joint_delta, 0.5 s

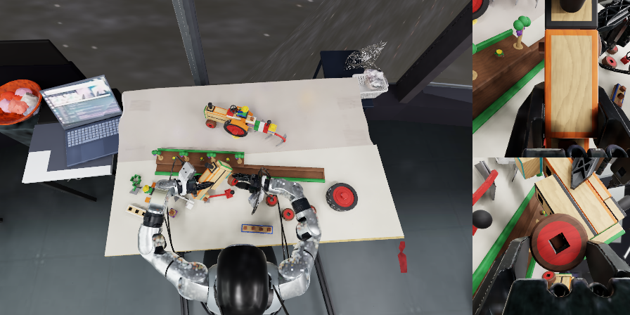R joints -54 -37 36 32 -21 -57 20, 337 16 142, 23 96 -18, 27 12 96, 51. L joints -51 64 -22 11 -58 49 -58, 338 116 154, 30 -85 -44, -81 -47 36, 31. Camera 77 4 1031, 37 1 -93, -3 -100 -2

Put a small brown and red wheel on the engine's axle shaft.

R589465478209502799576486 L500498500498500499498486
